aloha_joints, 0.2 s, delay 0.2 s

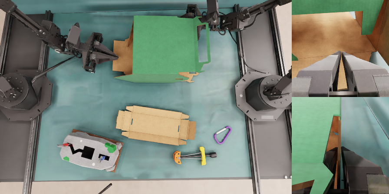R joints -61 32 37 -64 -76 18, 279 -109 72, 0 100 -9, 100 0 2, 2. L joints 52 29 55 63 -82 -6, 145 123 59, -18 -98 -8, -98 18 1, 0. Camera -137 12 681, 19 -2 -98, 0 -100 2
[0.903, 0.502, 0.954, 1.104, -1.435, -0.096, 0.00, -1.064, 0.553, 0.643, -1.120, -1.328, 0.322, 0.03]

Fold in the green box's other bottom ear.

[0.801, 0.499, 1.086, 1.052, -1.490, 0.012, 0.00, -1.064, 0.553, 0.643, -1.120, -1.328, 0.322, 0.00]
